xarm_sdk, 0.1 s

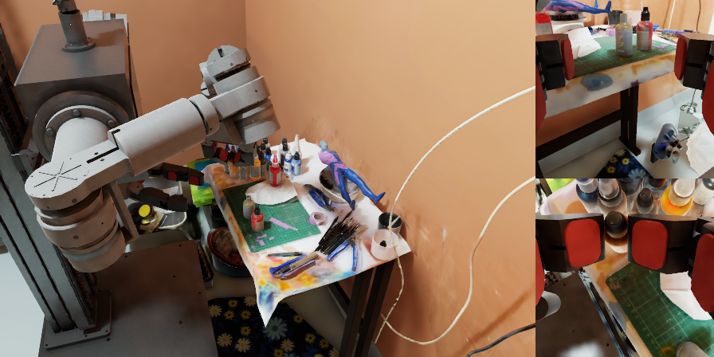R 338 184 92, 20 44 -88, 87 -48 -4, 2. L 185 111 61, 85 -52 -9, -53 -85 -4, 106. Camera 139 -895 884, 22 75 -62, 96 -27 0
right.set_servo_cartesian([337.7, 184.0, 92.1, -177.2, -28.6, 59.7])
right.set_gripper_position(18)
left.set_servo_cartesian([184.7, 110.9, 60.9, -154.6, -84.5, -57.1])
left.set_gripper_position(850)

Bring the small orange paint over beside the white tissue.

right.set_servo_cartesian([336.9, 171.9, 93.0, -177.1, -28.6, 60.2])
right.set_gripper_position(0)
left.set_servo_cartesian([188.2, 113.1, 59.6, -153.7, -84.4, -57.7])
